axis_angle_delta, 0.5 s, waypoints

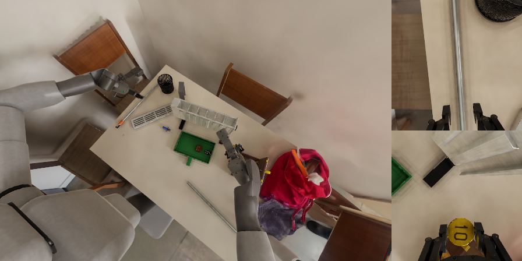R 556 -248 123, 45 14 -88, 84 -40 36, 35. L 516 375 62, 31 -1 -95, -1 -100 0, 30. Camera 353 -161 871, 22 16 -96, 58 -81 0

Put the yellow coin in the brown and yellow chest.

right position: -0.4 -12.0 -1.2; rotation: -0.74 0.25 0.62 22.8; gripper: 2.8
left gripper: 3.0
